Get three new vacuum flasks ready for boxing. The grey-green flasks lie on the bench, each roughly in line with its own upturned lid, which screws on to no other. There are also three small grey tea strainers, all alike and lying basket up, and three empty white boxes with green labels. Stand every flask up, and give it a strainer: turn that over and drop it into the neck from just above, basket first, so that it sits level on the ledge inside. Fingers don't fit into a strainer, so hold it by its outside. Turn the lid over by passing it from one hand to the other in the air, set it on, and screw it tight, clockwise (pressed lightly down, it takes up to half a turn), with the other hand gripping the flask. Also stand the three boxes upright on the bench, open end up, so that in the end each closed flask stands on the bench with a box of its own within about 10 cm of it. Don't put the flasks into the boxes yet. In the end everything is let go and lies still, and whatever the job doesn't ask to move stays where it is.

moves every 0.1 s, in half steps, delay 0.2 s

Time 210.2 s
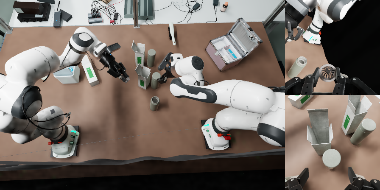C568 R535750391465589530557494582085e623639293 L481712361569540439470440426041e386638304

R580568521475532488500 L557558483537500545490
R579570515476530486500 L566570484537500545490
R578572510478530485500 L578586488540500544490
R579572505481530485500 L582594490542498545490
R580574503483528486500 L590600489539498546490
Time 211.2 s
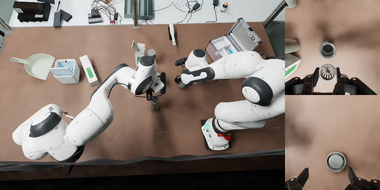C568 R578789398498600501593502538085e620638325 L515751351505600496498496400041e424663273

R496510502 L494498508
L496498502
L499504497
L500504500
hold
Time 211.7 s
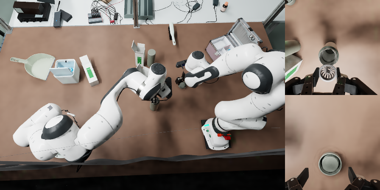C568 R581795398500600500594500535085e624640336 L519756351499600500499500400041e430670273

hold
hold
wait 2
R500508500 L516508501
R502516501 L529514503
R500536500 L535526505
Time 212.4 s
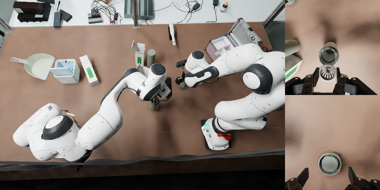C568 R581794398500600500594500535085e624640337 L519756351499600500499500400041e430671273

R499548502 L530532506
R499546502 L516528501
R498534503 L507522500
R497514505 L500508500
R496506502
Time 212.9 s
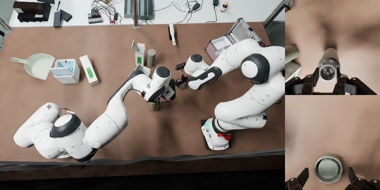C568 R581803398500600500594500535085e627644347 L525763352499600500499500400041e434675275

hold
hold
hold
hold
R498502499500500500460 L501500498500500500540
R498500499500500500460 L501500498500500500540
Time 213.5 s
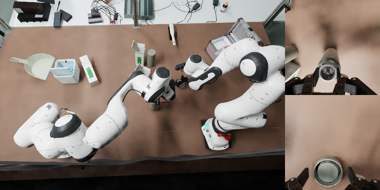C568 R581804398500600500594500535085e627645349 L525763352499600500499500400041e435676275

R500500500500500500460 L500500500500500500540
R500498500500500500460 L500498500500500500540
R500488500500500500460 L500492500500500500533
R500478500500500500460 L500486500500500500524
R502458497497500501460 L500474500500500500515
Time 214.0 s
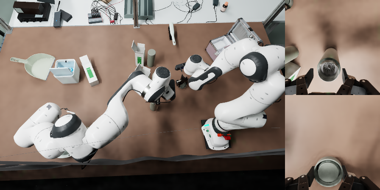C568 R581804398500600500594500535061e627644348 L525763352500600500499500400070e434675275

R500446493496500502490 L500466500501498498507
R493450488485496512490 L504470501506492495500
R488462482475494519490 L509482501511486491500
R479468478463494533490 L514492500517478485500
R476462479457492538490 L521492502521474480500
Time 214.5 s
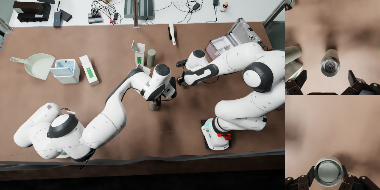C568 R580794397495600494593507536061e626640338 L526756352503600502503502400090e433674274

R469460471452490545490 L521490502522474479500
R471462475454490546490 L519490503520474477500
R472466476457492546490 L519490503519474476500
R474466475456494543490 L521492505518474474500
R469462474456494543490 L519492503516474472500
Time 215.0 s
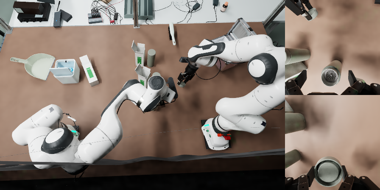C568 R573785390462581455579553531061e635644347 L532753353518596521528516405090e428676261

R472462476457494546490 L519492503516474472500
R474460475459494547490 L519490503516474470500
R473458472459496547490 L519488503515474467500
R470452470459496547490 L517490504515474464500
R469450467459498547490 L517488504515474464500
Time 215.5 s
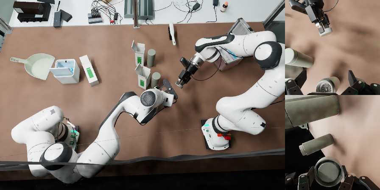C568 R566775383440537429548588505061e654661367 L538750353535585541555517418090e425685250

R464440461459500547490 L517486504515474457500
R461434454460500545490 L515486503514472451500
R454416440462500545490 L511484505515472442500
R449406429464502543490 L514484507515472435500
R458430440475502526490 L527506531510484456500e530554516
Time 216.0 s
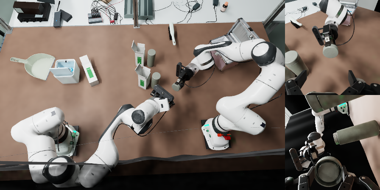C568 R557759372437480425507595469061e664683379 L542746355551561561577498436090e423698241

R474462463488502511490 L543528551506494480500e554530549
R490484490 L548516554500498493500
R493488493 L536508539
R496496495 L513510502
L501504496
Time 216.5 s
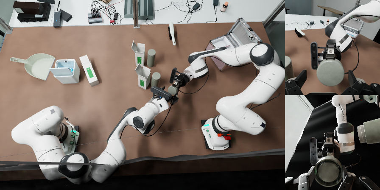C568 R549747361442458430490589455061e666690382 L550748364558542570581480445090e430709246

hold
hold
hold
hold
hold
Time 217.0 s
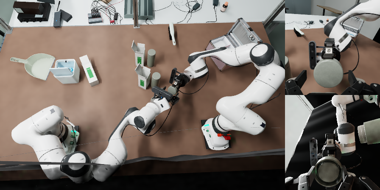C568 R549747361441458430490589455061e666689382 L551749364558542570581480444090e431710246

hold
L499494497500500500460
L502490494500500500460
L501492496500500500460
L499498497499500502460
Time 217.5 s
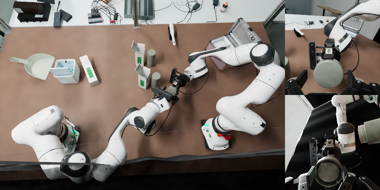C568 R549747361441458430490589455061e666689382 L551748364558541570581481444083e431710246

L497502501499500502460
L500500500499500502460
L500500500500500500460
L500500500500500500460
R500500500500500500530
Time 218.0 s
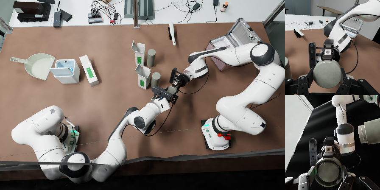C568 R549747361441458431490589455061e666689382 L551748363558541570581481444060e431710246

R500500500500500500530
R513510516500500500530 L489494488
R526520532500500500521 L478486475
R520524528524512511511 L461488461477492499490e463444470
R502522511546522524500 L450494459452484499490e456420472
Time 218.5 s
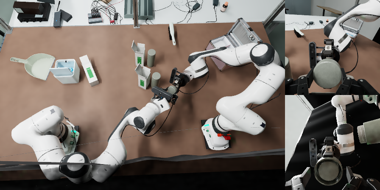C568 R550748362441459430491589455083e666688381 L550747362558541570581481444060e430708245

R476516481565526529500 L450500473437474503490
R466512472572528532500 L457504481436468502490
R464522475577524533500 L467516485438462506490
R470528484577520533500 L471510485439460507490
R473540496580514535500 L475506488442456511490
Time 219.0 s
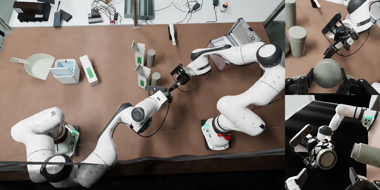C568 R547753362434480428463592509090e669683377 L539748354545571553589461477060e422692243

R473546496580510535500 L476504489443454512490
R476550500581504533500 L479508488449450518490
R475552505582500532500 L479506488449450521490
R477552506579494530500 L482506490456450526490
R476550503575490529500 L484508492459452525490
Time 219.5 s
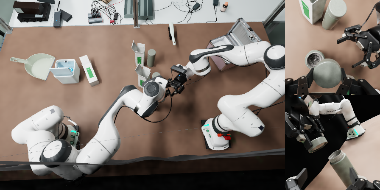C568 R540765361429512431442544568090e671678373 L530751350519596522590474536060e427681255

R473536494546492517500 L495514494476470518490
R470524484522498507500 L502518497489488509490
R481512489508498506500 L502514494
R493504500 L501506496
R502498504 L502498504
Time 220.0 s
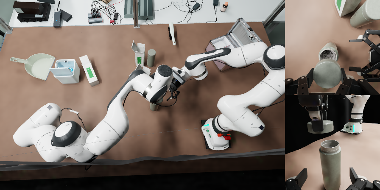C568 R534774360429531437434501575090e670678374 L527755348500600499577500563060e435679271

hold
hold
hold
hold
hold
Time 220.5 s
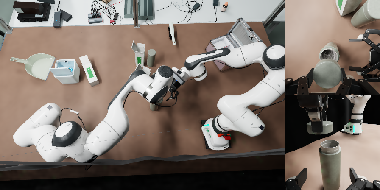C568 R533774360429531437434500575090e670680375 L527755348500600499577500564060e435680271

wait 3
R488508492 L493506507
R477516480 L485514514
R455526460 L482530519
R443528449 L484542516
R450522459 L492544509
R465516474 L498538503
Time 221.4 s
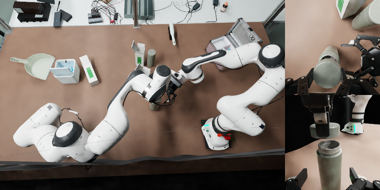C568 R527777354429530437433500575090e667684379 L524759351499600500577501564060e436681271

R487506494 L501524498
R497502498 L501516498
L500512500
L500512500
L500510500
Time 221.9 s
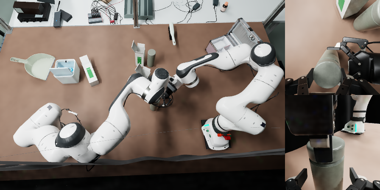C568 R521781349429531437434500575090e661689384 L524766352499600500577501564060e437683270

L501504498
hold
hold
R500500500500502500460 L500502500
R500500500500502500460
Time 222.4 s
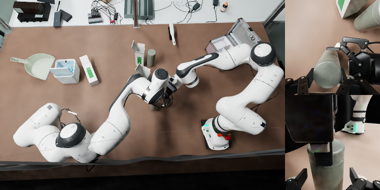C568 R521780349429530437434499575090e661689384 L524767352500600500577500564060e437684270

R501500498500500500460 L500502500500504500490
R500500500500500500460 L500502500500508500490
R500500500500500500460 L500502500500520500490
R500500500498500499460 L500502500500532500490
R500500500498500499460 L498502499500566500490
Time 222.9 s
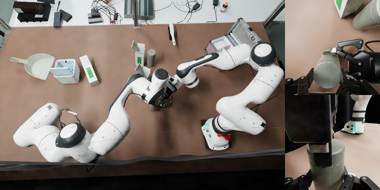C568 R521780349428531437434499575062e661689384 L524767352500600500580500559060e437683270

R500500500500500500460 L498502499500596500490
L498502499498602499490
L497500501499602502490
L497500501499602502490
L497500501500602500490
